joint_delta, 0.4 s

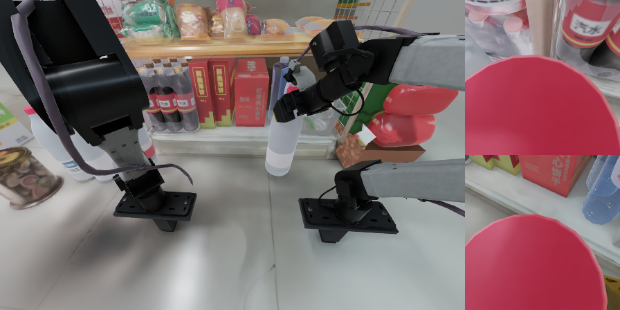R joints 30 46 40 -39 0 0, 222 -122 302, 61 35 -71, 50 -87 0, 75. L joints 47 60 45 -37 21 24, 235 418 296, 66 18 -73, 27 -96 0, 75. Camera -246 1 549, 74 9 -67, 8 -100 -4

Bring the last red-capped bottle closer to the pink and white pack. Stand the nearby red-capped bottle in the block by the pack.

R611588530553501502460 L520585548546489478459
